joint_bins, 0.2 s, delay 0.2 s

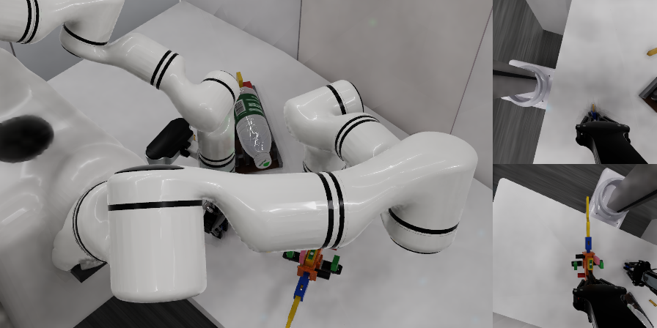R joints 58 74 -145 -97 -108 -67 43, 341 -169 118, 16 7 -99, -41 91 0, 8. L joints -72 -118 143 54 117 72 7, 286 9 10, 0 1 -100, 97 23 0, 7. Camera -194 -531 1012, 47 46 -75, 70 -71 0

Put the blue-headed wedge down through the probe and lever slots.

128 128 128 128 128 128 128 0 134 146 126 167 128 137 112 0
